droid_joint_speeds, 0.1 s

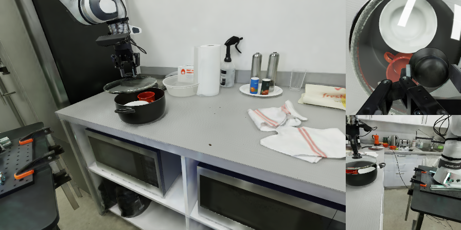R joints -6 18 18 -118 -12 135 -18, 575 113 204, 0 -4 -100, -62 78 -3, 53. Camera 265 -669 390, 50 74 -45, 80 -60 -8

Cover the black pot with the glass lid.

[-0.06, 0.05, -0.03, 0.06, 0.05, -0.02, -0.09, 0.85]
